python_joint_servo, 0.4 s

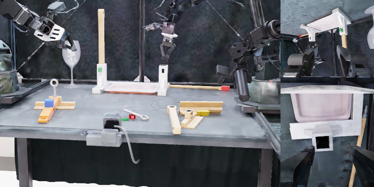R joints -44 16 -2 8 65 -44, 304 -109 136, 2 21 -98, 100 -4 1, 50. L joints -38 -26 55 -118 -79 67, 46 220 199, 72 -50 -49, 60 80 7, 44. Camera -1398 -212 321, 97 12 -19, 12 -99 1
right.servo_j([-0.765, 0.280, -0.035, 0.145, 1.143, -0.763])
right.gripper.move(0.050)
left.servo_j([-0.659, -0.450, 0.963, -2.053, -1.386, 1.175])
left.gripper.move(0.044)

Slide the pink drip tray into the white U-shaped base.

right.servo_j([-0.747, 0.269, -0.021, 0.155, 1.156, -0.763])
right.gripper.move(0.051)
left.servo_j([-0.412, -0.284, 0.956, -1.966, -1.249, 1.039])
left.gripper.move(0.043)
